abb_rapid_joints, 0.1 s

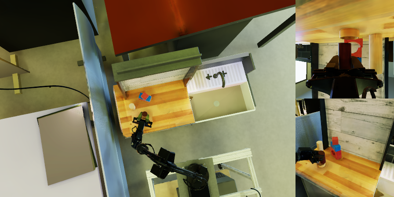R joints 56 41 21 -88 67 150, 318 199 66, 85 -40 -34, 42 91 -1, 27. Camera 230 201 1220, 15 -3 -99, -16 -99 0
MoveAbsJ [55.8,40.7,20.5,-88.0,67.2,150.5], vmax, fine, tool0;
g_MoveTo 27.2;

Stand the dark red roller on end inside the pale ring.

MoveAbsJ [56.6,41.1,20.1,-89.2,67.3,151.6], vmax, fine, tool0;
g_MoveTo 15.2;
